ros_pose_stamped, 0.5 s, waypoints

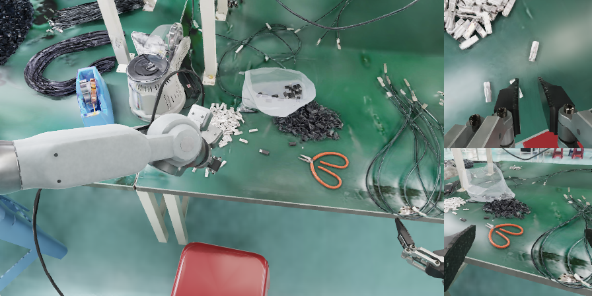R 422 -323 192, 94 27 -21, 28 -96 0, 100. L 566 105 38, 34 -14 -93, -36 -93 1, 17. Camera 109 21 835, 54 7 -84, 12 -99 0
right_pose: {position: {x: 0.4223, y: -0.3233, z: 0.1922}, orientation: {x: -0.772, y: -0.108, z: -0.620, w: 0.088}}
right_gripper: {position: 0.1004}
left_pose: {position: {x: 0.5656, y: 0.1049, z: 0.0383}, orientation: {x: 0.966, y: -0.178, z: 0.185, w: 0.038}}
left_gripper: {position: 0.0175}

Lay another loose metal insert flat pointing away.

left_pose: {position: {x: 0.5794, y: 0.0952, z: 0.0407}, orientation: {x: 0.933, y: -0.306, z: 0.181, w: 0.060}}
left_gripper: {position: 0.0177}
